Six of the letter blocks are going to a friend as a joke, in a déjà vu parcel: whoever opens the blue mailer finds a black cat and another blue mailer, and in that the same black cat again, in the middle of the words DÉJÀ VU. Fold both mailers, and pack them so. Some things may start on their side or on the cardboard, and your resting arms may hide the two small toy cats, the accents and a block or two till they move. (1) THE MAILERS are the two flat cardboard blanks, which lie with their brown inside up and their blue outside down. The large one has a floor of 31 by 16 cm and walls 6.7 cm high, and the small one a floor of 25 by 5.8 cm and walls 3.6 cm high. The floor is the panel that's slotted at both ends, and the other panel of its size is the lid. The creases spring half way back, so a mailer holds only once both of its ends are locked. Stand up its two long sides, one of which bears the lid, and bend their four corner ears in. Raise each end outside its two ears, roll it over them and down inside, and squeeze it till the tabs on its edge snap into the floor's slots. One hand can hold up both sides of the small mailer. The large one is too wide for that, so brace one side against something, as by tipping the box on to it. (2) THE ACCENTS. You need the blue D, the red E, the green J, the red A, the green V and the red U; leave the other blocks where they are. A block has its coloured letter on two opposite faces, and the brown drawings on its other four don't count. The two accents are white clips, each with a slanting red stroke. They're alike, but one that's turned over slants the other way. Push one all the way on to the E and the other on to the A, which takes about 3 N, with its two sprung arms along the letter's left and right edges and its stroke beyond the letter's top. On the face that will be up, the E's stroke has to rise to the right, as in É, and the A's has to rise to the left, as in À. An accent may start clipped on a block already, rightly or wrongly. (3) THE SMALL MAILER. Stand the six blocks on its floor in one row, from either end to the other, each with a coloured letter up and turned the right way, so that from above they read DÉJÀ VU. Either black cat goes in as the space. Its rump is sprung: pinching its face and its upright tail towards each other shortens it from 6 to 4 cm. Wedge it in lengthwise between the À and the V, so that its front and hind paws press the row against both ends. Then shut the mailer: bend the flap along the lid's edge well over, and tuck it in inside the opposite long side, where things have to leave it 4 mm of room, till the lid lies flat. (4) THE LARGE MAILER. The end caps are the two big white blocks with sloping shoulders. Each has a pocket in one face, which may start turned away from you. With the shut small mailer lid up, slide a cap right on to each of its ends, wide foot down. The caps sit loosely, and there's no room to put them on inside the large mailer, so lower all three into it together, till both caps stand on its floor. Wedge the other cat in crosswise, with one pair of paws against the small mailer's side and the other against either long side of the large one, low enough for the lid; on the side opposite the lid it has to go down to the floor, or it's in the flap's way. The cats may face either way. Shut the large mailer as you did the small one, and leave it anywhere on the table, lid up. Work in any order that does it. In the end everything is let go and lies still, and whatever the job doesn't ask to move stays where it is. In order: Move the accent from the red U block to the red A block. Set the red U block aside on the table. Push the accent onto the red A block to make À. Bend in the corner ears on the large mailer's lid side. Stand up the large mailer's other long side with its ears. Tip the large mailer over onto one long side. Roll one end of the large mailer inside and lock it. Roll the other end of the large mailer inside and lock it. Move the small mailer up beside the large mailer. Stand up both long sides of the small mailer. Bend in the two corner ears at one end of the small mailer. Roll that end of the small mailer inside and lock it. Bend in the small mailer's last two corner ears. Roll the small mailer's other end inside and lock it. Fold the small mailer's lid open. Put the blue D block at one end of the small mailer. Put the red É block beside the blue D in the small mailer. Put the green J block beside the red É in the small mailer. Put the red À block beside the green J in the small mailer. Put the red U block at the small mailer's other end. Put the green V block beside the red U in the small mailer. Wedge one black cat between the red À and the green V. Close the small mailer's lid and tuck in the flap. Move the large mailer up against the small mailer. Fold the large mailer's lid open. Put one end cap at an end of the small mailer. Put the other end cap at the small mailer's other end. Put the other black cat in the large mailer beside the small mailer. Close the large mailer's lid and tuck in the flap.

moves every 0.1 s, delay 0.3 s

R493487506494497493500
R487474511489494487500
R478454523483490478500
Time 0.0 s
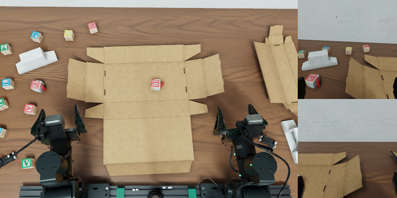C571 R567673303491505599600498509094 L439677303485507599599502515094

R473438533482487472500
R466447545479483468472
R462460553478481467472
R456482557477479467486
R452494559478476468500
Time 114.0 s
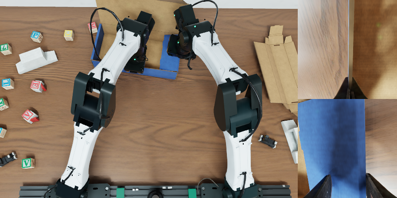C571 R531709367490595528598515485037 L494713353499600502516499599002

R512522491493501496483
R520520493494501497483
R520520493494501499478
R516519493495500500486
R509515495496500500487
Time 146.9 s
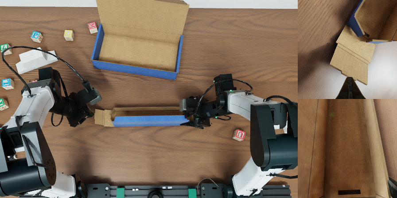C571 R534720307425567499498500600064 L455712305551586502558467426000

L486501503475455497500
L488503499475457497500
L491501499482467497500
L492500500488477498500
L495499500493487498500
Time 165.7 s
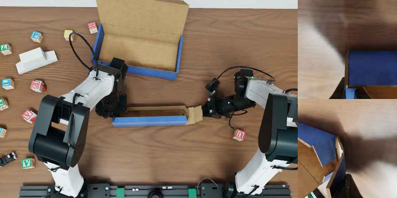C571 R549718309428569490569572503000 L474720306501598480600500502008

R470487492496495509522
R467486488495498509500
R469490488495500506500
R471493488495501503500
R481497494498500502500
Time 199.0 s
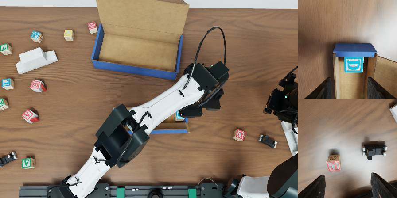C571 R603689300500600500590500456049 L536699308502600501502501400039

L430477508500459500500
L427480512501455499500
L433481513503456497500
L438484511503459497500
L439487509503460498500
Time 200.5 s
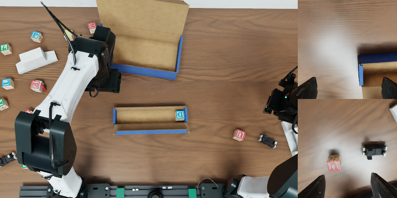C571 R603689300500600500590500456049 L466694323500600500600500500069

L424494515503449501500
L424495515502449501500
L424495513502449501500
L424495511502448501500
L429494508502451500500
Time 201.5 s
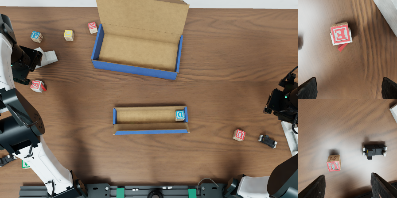C571 R603689300500600500590500456049 L403696340498600504521496598069

L502527490497500500500
L499520492
L496509494
L497503493
L497499492
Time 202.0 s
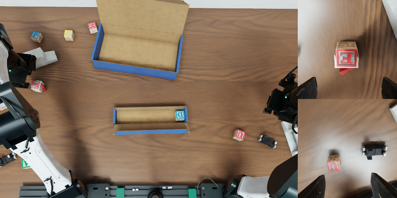C571 R603689300500600500590500456049 L400707339500600501513499599069

L497498492
L497499492
L497499492
L498498493
L499496496
L499495498
L498494499
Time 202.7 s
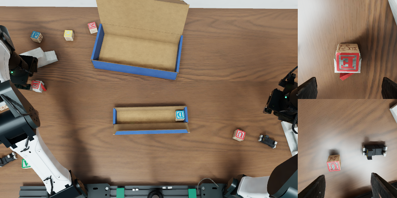C571 R603689300500600500590500456049 L401709338501600499513501599070

L498494500
L498494500
L498494500
L498494500
L498494500
L498496500
L498499499
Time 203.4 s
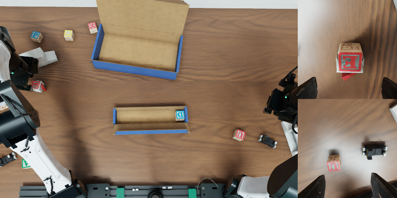C571 R603689300500600500590500456049 L401709338501600499513501599070

hold
hold
hold
hold
hold
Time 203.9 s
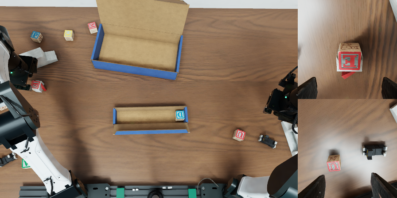C571 R603689300500600500590500456049 L401708338500600500513500599070

L501505498
L502511495
L502518496
L501521498
L500521500
L500521501
L500521501
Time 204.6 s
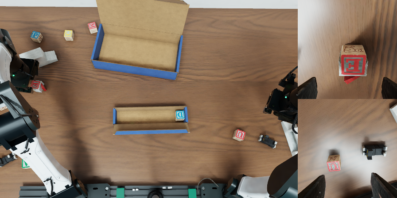C571 R603689300500600500590500456049 L401712337500600500513500599070

L499522501
L500522500
L500523499497500498500
L501523498497500498500
L502523497496500498500
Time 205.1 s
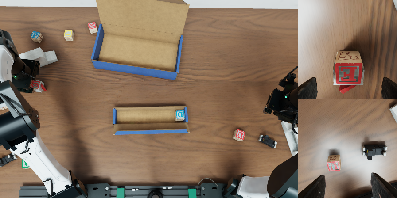C571 R603689300500600500590500456049 L400714339498600503513497599070

L503522495495500497500
L503521496495500497500
L503521496496500497500
L502521496496500497500
L502517497496500498500
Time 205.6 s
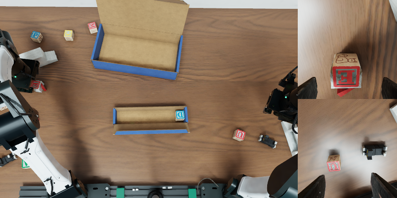C571 R603689300500600500590500456049 L400715339497600504513496599070

L502510498
L501503500
hold
hold
hold
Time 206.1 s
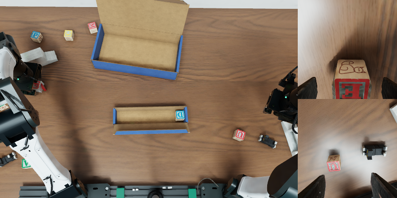C571 R603689300500600500590500456049 L400720338500600500513500599070

L500500501501500500460
L500500501501500500460
L501500501500500500476
L501500500500500500490
L503483508503502501491
L505466515506504503491
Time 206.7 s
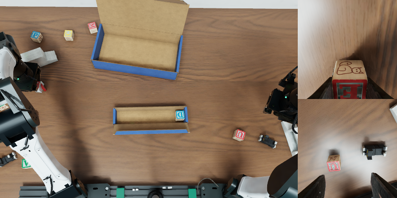C571 R603689300500600500590500456049 L400720338499600500513500599035

L521467506505509502490
L537470497503514501490
L559471488502520501490
L570473486502525501490
L575474487503527501490
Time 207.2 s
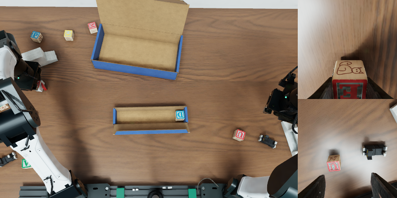C571 R603689300500600500590500456049 L405717337500600500518500598035

L574474490505527501490
L574475489506526501490
L575476488506525501490
L576477487505525501490
L576478486505525500490
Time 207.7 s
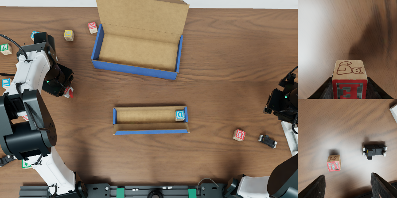C571 R603689300500600500590500456049 L436711329500600498552501586035

L576477488505525500490
L577475490506524499490
L577479488505524499490
L577481488504524499490
L578480489504524499490
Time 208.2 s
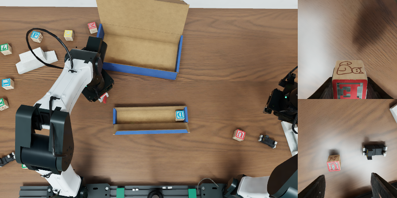C571 R603689300500600500590500456049 L470707322501600500580499559035

L579483488503524499490
L579487487503524500490
L578487487503525500490
L567487489503522500490
L557487491502519499490
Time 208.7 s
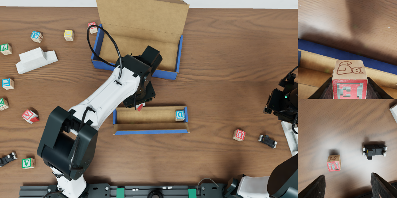C571 R603689300500600500590500456049 L503702314502600502597497525035

L531500493500512502490
L512512494499506503490
L501515497499502503490
L500513500
L501509501
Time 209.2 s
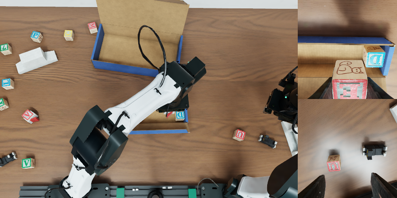C571 R603689300500600500590500456049 L523702308502600501600498503035

L500505500
L500503499
L500502499
L500502499
L500502499
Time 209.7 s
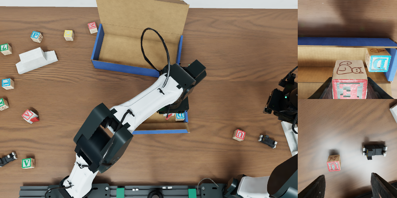C571 R603689300500600500590500456049 L523705308500600500600500503035

hold
hold
hold
hold
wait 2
L497504502
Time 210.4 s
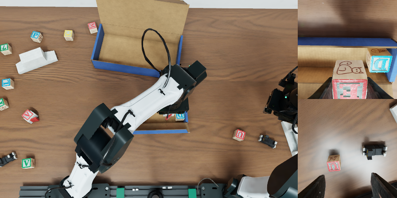C571 R603689300500600500590500456049 L523705308500600500600500502035

L495507503
L495508503
L496507503
L497507503
L497507503
L497508502
L497508502
